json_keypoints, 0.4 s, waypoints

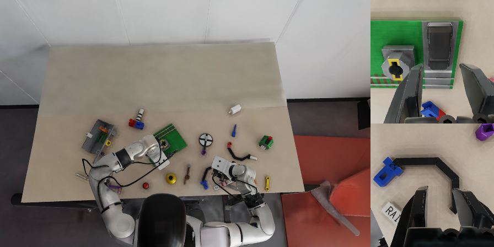R 248 -178 42, 17 46 -87, 94 -34 0, 26. L 306 92 73, 6 0 -100, -59 80 -4, 37. Camera 26 -43 1092, 38 1 -92, 4 -100 1
{"right": {"points": [227.9, -233.3, 146.3, 226.6, -169.9, 41.8, 270.1, -185.5, 42.0]}, "left": {"points": [299.4, 92.0, 193.3, 289.4, 115.0, 72.5, 323.6, 68.9, 74.5]}}

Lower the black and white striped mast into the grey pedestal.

{"right": {"points": [228.0, -233.3, 146.2, 226.9, -169.9, 41.8, 269.9, -185.4, 42.0]}, "left": {"points": [287.0, 134.5, 205.5, 261.3, 137.9, 78.3, 342.8, 85.6, 99.0]}}
